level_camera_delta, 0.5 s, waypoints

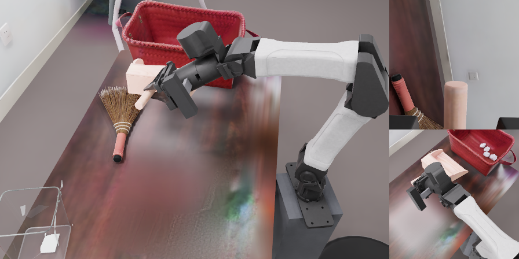R -104 595 678, -85 52 -4, -51 -81 30, 17. Camera 837, 0 73 68, 100 0 0

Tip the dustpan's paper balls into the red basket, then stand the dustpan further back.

R495527429511487501483
